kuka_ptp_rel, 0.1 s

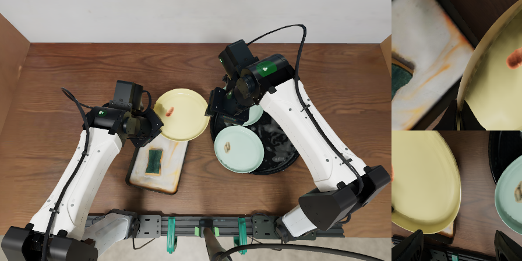R joints 29 104 105 -79 -17 41, 310 -23 224, 4 35 -94, -17 -92 -35, 59. L joints -11 80 64 -56 15 -49, 288 156 158, 25 -30 -92, 56 -73 39, 3. Camera 65 35 786, 34 0 -94, 1 -100 0

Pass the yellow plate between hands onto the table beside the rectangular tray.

R: PTP_REL {A1 -0.03, A2 -0.77, A3 -0.25, A4 -0.79, A5 -0.01, A6 -0.02}
R: GRIP(60.3)
L: PTP_REL {A1 3.06, A2 -1.63, A3 -1.42, A4 -0.92, A5 0.51, A6 1.53}
L: GRIP(0.0)
